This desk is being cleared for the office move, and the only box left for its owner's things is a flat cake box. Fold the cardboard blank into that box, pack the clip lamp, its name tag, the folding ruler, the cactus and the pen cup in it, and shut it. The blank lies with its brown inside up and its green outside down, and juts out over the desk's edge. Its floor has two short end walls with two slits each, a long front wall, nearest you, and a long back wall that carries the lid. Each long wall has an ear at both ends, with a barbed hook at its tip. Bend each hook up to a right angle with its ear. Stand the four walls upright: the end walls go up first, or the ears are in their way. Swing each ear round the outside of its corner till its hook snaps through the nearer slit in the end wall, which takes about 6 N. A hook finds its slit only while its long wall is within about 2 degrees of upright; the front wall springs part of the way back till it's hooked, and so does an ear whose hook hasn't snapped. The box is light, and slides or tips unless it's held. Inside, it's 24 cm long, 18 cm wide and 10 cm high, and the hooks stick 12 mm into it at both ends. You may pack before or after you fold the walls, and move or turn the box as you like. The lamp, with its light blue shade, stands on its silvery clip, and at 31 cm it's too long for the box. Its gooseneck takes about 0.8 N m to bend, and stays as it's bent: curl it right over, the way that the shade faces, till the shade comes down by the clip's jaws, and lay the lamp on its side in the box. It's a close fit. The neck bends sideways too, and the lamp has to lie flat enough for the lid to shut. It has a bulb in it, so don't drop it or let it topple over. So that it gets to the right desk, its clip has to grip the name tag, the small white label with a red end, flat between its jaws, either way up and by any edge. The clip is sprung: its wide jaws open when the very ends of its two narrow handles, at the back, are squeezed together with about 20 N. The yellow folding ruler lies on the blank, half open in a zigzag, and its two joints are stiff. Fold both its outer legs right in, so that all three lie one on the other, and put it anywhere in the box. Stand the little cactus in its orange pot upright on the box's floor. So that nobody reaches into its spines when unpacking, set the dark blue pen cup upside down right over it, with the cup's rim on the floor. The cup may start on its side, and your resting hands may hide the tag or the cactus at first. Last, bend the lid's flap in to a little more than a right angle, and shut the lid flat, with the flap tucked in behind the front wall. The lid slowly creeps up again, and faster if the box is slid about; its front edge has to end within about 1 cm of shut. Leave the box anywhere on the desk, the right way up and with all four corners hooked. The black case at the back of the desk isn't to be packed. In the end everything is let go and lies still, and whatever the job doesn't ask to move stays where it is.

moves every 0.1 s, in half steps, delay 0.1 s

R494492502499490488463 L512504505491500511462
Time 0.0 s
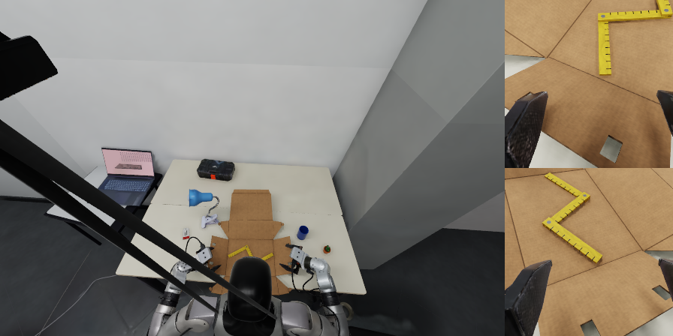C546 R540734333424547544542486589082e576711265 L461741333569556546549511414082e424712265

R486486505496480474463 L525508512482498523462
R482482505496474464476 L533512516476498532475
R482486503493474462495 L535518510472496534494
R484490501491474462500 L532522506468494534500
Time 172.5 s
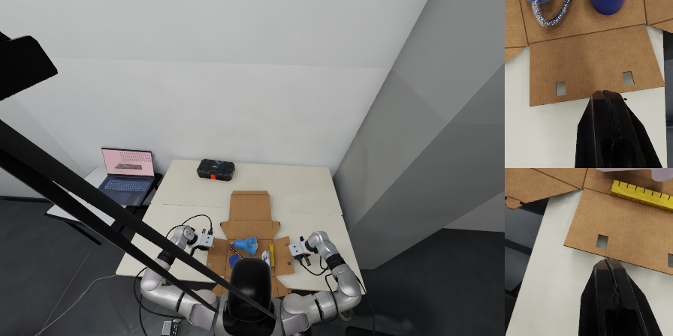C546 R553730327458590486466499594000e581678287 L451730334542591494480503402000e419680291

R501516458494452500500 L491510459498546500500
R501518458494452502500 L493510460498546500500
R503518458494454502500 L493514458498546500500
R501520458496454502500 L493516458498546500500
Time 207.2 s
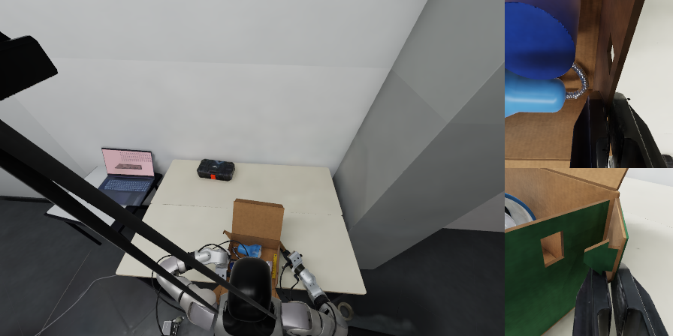C546 R540744344445513582582492557005e575712267 L471739334505594535401502510004e425690303

R496526476492500499496
R496526472490502499496
R496526472490502499496
R494526476490500499496
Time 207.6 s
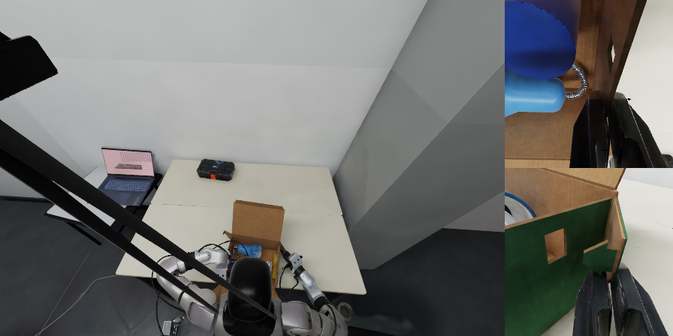C546 R540744343446512584583492555004e575712266 L471738334505594535401501510004e425690303

R495526480490498499496
R495526482490496499497
R495526482490496499497
R495526482490496499497
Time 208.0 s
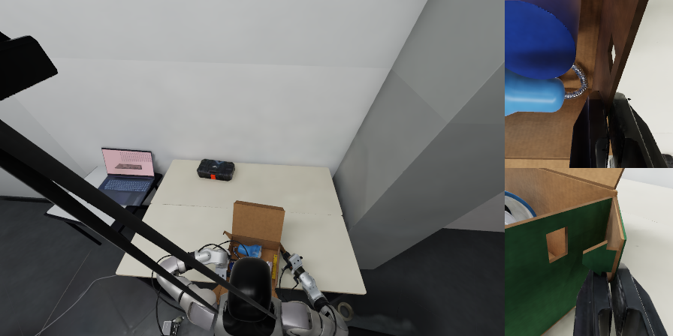C546 R540744343447512584583492554004e575712265 L471738334505594535401501510004e425690303

R495526482490496499497
R495526484490498499497
R495526484490498499497
R495526484490498499497
R495524484490498499497
R495526484490498499497
R495526484490498499497
R495526484490498499497
R495526480490498499497
R495526478490498499497
R495518482490496499497
R497512490490496499497
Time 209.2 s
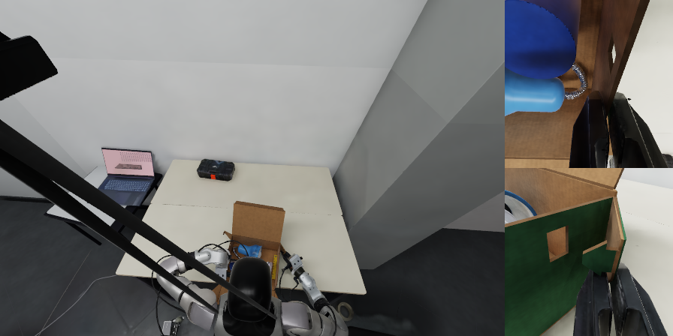C546 R540744342447512584584492554004e575712265 L471739334505594535401501510004e425690303

R498508496490496499497
R500502500490498499497
R499502514492496501497 L501500508e502486506
R496506524494494500497 L499500518e505484510
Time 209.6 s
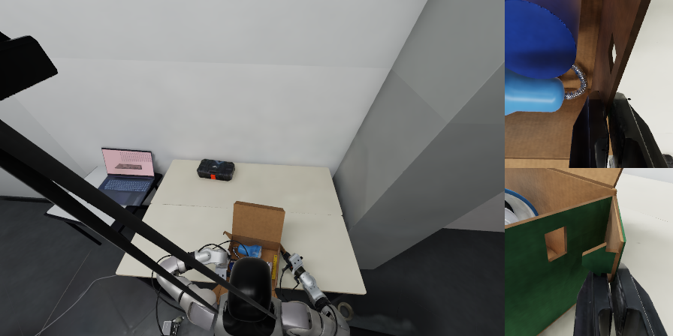C546 R540744342446515583583493556004e576711266 L471739334505594535401501510004e425689303

R496508534496492500497 L500502522
R496510536496494500497 L502502522
R498510536494494500497 L503500522
R501510538494494500497 L505500520
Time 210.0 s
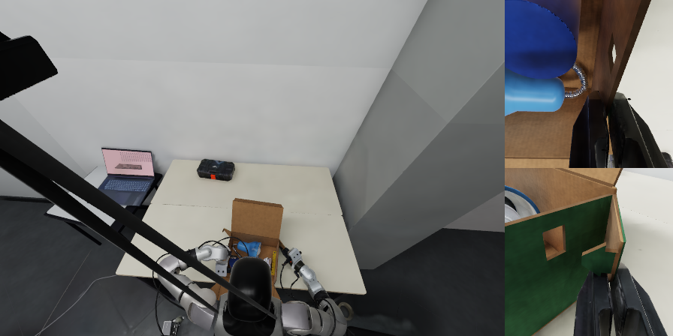C546 R539744348442516580580493560004e575712271 L471739338504593536400501508004e426688305

R500510536496494500497 L505500518
R502508532 L507500514
R502508526496498502497 L507500510
R503508516 L508500503
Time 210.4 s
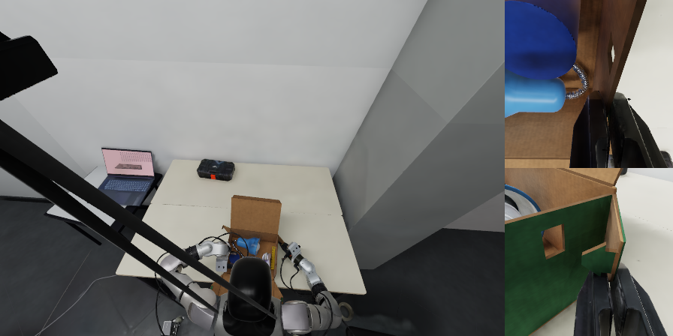C546 R538745354438516576577493564004e573714277 L470739342503593536400501508004e427688306

R503508514 L508500501
R503508516496502500497 L508500501
R503508520 L508500503
R503508520496500500497 L508500505498506498497
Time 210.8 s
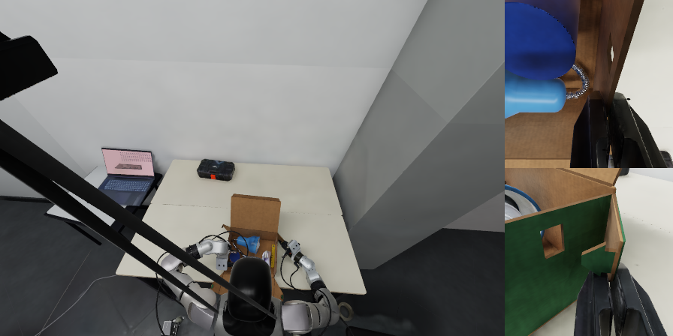C546 R538745356437516576576494565004e572714279 L470739344503593536400501507003e428688307

R503508518 L508500505498506498497
R503508514 L510500501
R503508508 L510500497
R502506504 L510500493
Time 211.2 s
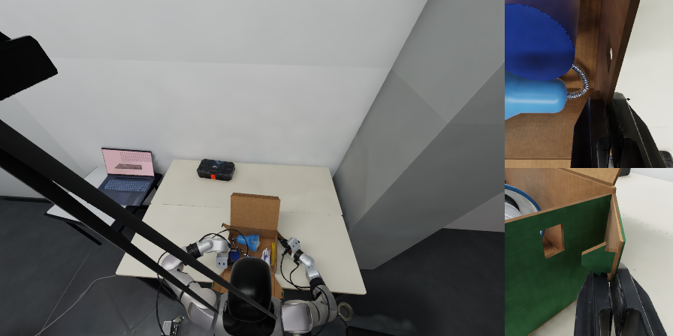C546 R538745359435516575575494566004e571715281 L470739345504593536400501507003e428688307

R502506504 L510500493
R502508504 L510500493
R502508504 L508500493
R502506502 L508500493
R500506502 L506500496
R502506502 L504500498
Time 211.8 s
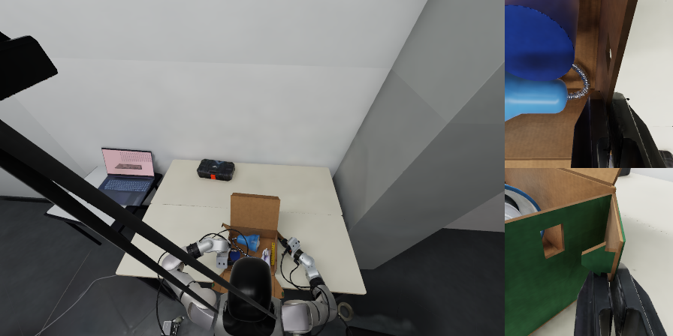C546 R538745359435516575575494566004e571715281 L470739345503593536400501508003e428688308

R502506502
R502506502
R502506502
R502506502
R502506504498502500514
R502506506498502500511
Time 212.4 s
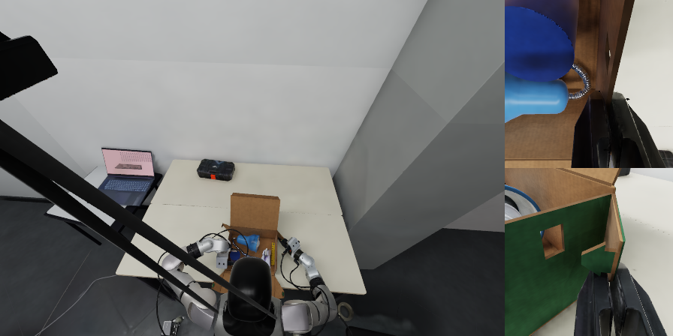C546 R538746359436518575575495566005e571715281 L471739345504593535400500509002e428688308

R501494508504500502508
R499474514510500503500
R513466491510500503500
R532462468510500503500
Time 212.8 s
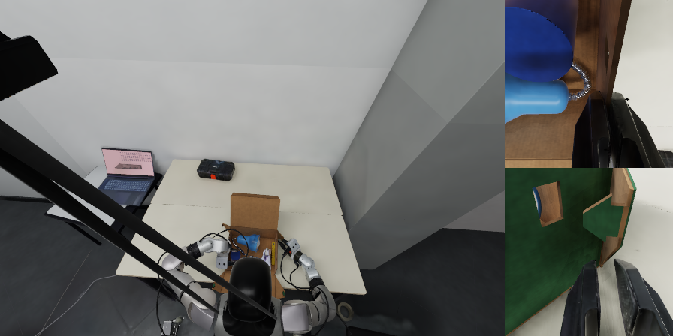C546 R540750357437523574576497565014e572714280 L471739345504593535400501509002e428688308

R543454451510498503500
R543448451512496505500
R530448466512496505500
R527452462510492503500
